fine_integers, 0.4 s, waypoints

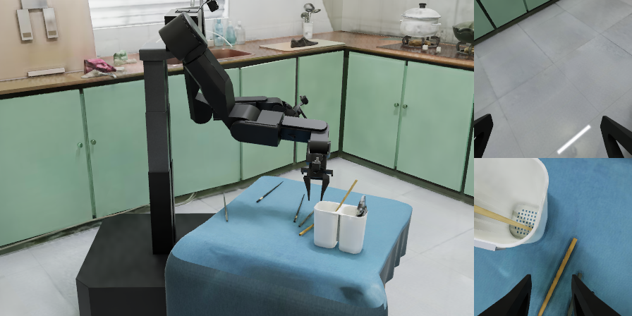R 542 -382 118, -11 -48 -87, -97 22 0, 35. L 604 268 160, 82 9 -56, 0 -99 -15, 99. Base. Camera 262 -2027 856, 2 94 -34, 100 -2 0
54152,-38195,11767,16849,-21164,4500,3531,60402,26800,15963,-26584,1008,-14003,9889,0,0,0

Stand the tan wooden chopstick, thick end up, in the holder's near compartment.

53859,-35234,6504,12962,-25682,1703,3756,60403,26800,15949,-26594,997,-13995,9887,0,0,3
